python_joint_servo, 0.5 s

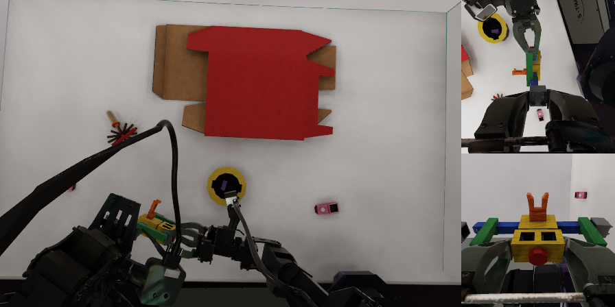R joints 53 27 53 -23 -79 92, 185 110 166, 21 98 -1, -1 -1 -100, 59. L joints -34 -22 24 0 89 77, 197 159 300, -3 1 -100, -91 41 3, 23. Camera 298 -4 854, 7 -1 -100, -1 -100 1
right.servo_j([0.932, 0.464, 0.920, -0.409, -1.379, 1.612])
right.gripper.move(0.059)
left.servo_j([-0.593, -0.387, 0.419, 0.001, 1.562, 1.344])
left.gripper.move(0.023)

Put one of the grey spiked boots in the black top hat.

right.servo_j([0.937, 0.463, 0.919, -0.410, -1.382, 1.613])
right.gripper.move(0.018)
left.servo_j([-0.593, -0.396, 0.388, 0.005, 1.583, 1.343])
left.gripper.move(0.000)
